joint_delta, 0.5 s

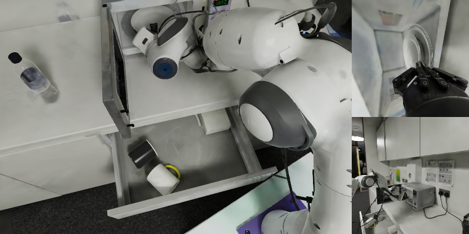R joints 7 34 -5 -93 -115 160 39, 825 27 480, 85 -30 -44, -41 14 -90, 6. Camera 170 305 1118, 40 -23 -89, -50 -86 -1

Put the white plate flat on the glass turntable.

R498498501497505503494513
